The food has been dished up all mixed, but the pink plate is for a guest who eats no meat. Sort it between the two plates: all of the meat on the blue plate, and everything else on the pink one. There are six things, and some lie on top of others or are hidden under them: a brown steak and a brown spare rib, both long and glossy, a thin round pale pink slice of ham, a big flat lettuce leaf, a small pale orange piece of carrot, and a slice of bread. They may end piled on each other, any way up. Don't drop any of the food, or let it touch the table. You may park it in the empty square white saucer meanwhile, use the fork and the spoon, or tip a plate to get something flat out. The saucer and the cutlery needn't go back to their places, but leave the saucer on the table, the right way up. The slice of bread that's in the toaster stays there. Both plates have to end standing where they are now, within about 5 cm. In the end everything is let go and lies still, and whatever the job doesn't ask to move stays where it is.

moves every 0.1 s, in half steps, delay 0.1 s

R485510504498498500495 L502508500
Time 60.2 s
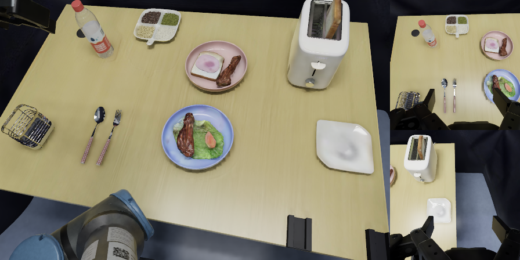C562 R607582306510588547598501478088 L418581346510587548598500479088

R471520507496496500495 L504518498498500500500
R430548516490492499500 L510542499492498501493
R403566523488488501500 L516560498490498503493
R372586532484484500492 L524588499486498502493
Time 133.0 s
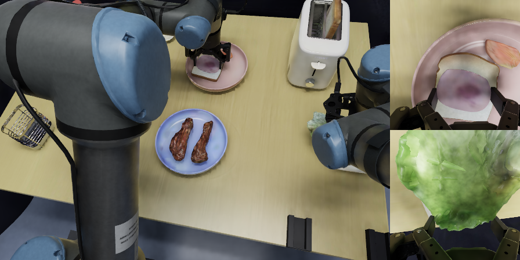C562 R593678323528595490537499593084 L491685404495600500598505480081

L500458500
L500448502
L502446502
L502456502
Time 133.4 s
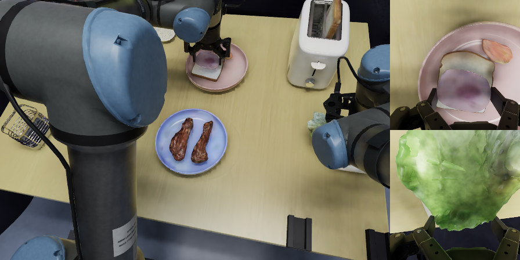C562 R593678323528595490537499593084 L491679404495600500598505480081

L500474502
L500486502
L500494502
L500494502
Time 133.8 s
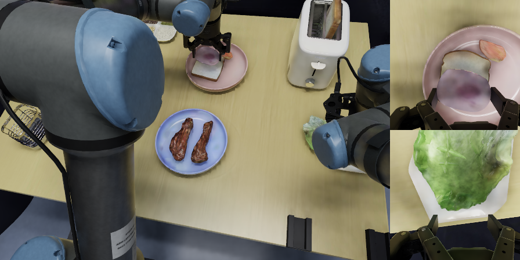C562 R593678323528595490537499593077 L491675404495600500598505480081

L500494502
L500496502
hold
hold
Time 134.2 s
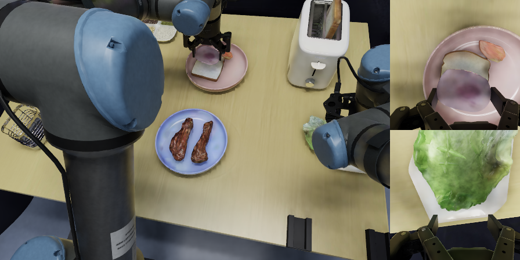C562 R593678323528595490537499593077 L491674404495600501598505480081

hold
R506486499 L496494483
R512472499 L494490467
R520460500501498506500 L486482428
R524458503505498513500 L483480403
R528466503507496523500 L476484374
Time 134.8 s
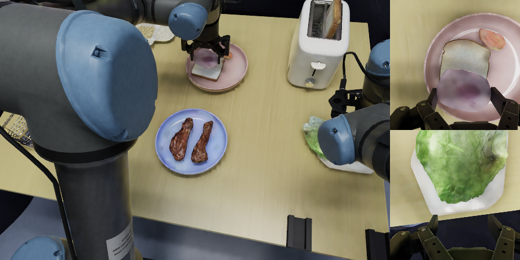C562 R595673323526596490536500593077 L489672397495600501598505480081

R528474503511496529500 L473492368
R530480503512494536511 L470500360
R530480501512496536511 L472502360
R530480501512496536511 L472504356
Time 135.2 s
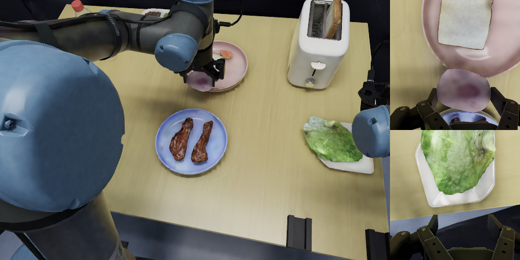C562 R600669323508600496533501594082 L484671373495600501598505480081

R530480501512496534500 L472504356
R526480503513496530500 L471506364
R524482503511496527500 L472508370
R516488502508498519500 L478516393
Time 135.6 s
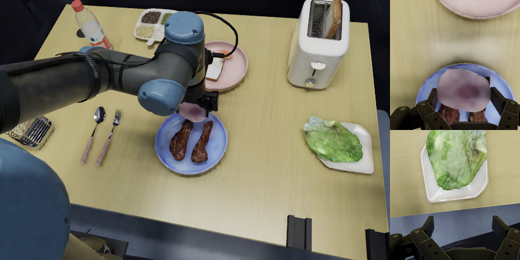C562 R605665323488599503531501595087 L478671348495600501598505480081

R512492501505498513500 L482522407
R504496502 L488530432
R504498502 L489532440
L496530467
